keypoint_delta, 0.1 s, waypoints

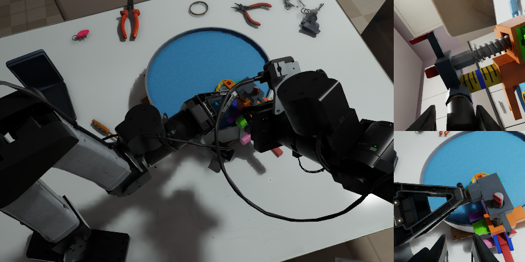R 60 532 318, -47 58 67, 88 26 40, 22. L 19 569 370, 81 1 58, -23 92 31, 32. Camera 737, -6 88 47, 100 7 0

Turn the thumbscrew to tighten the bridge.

R500499500504503502496500499 L499501499497506503499497502
